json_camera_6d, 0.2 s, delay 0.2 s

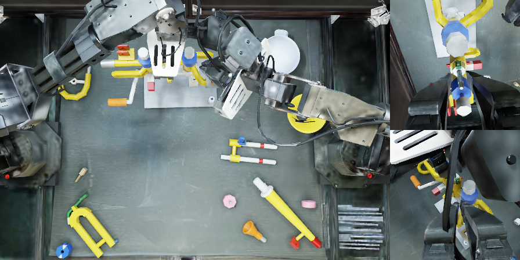R 20 -124 561, -74 -37 56, 53 -83 15, 0. L -62 -163 600, -2 8 100, -2 100 -8, 20. Camera 857, 2 -8 -100
{"right": {"position": [0.020, -0.124, 0.561], "rotation": [-0.414, -0.409, -0.813, 0.530, -0.835, 0.150], "gripper": 0.000}, "left": {"position": [-0.062, -0.163, 0.600], "rotation": [0.999, 0.025, 0.023, -0.023, 0.997, -0.077], "gripper": 0.020}}

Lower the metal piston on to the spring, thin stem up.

{"right": {"position": [0.021, -0.124, 0.561], "rotation": [-0.415, -0.408, -0.813, 0.530, -0.835, 0.149], "gripper": 0.000}, "left": {"position": [-0.061, -0.162, 0.600], "rotation": [0.999, 0.026, 0.019, -0.024, 0.997, -0.071], "gripper": 0.000}}
